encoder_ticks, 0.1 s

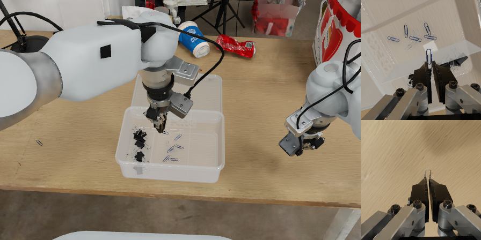R joints 47 45 -91 79 3 7 -64, 612 -301 77, 26 -4 -96, 74 65 17, 6. L joints -54 -84 105 -58 -50 14 68, 621 46 125, 9 0 -100, -94 34 -8, 6. Camera 8 -15 865, 66 1 -75, 4 -100 1
2578,2559,1013,2949,2084,2128,1322,6,1433,1088,3246,1386,1479,2207,2816,6

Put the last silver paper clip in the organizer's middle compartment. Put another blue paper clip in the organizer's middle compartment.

2579,2565,1025,2964,2105,2070,1321,0,1484,1075,3190,1406,1537,2235,2813,0
